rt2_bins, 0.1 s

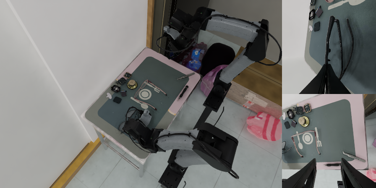R 279 -169 194, 29 18 -94, -18 -96 -23, 46. L 294 202 50, 74 -29 -61, -67 -18 -72, 5. Camera 26 499 970, 28 -43 -86, -83 -55 0

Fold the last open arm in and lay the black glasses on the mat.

0 128 128 128 128 128 128 133 128 128 127 128 129 128 255
